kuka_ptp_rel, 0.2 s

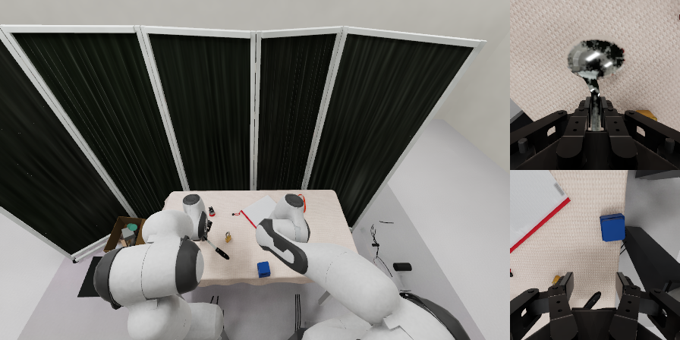R joints 18 -23 12 -152 25 133 53, 340 -4 244, -1 25 -97, -100 -9 -1, 50. L joints 6 -6 2 -155 -1 150 -93, 399 310 119, 0 -1 -100, 84 -54 0, 10. Camera -106 30 1158, 70 3 -71, 7 -100 2

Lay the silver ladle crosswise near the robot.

R: PTP_REL {A1 1.69, A2 3.51, A3 1.09, A4 1.71, A5 2.53, A6 2.71, A7 -0.22}
L: PTP_REL {A1 1.36, A2 -2.67, A3 -0.29, A4 -1.96, A5 -0.08, A6 -0.61, A7 -7.19}
L: GRIP(0.3)
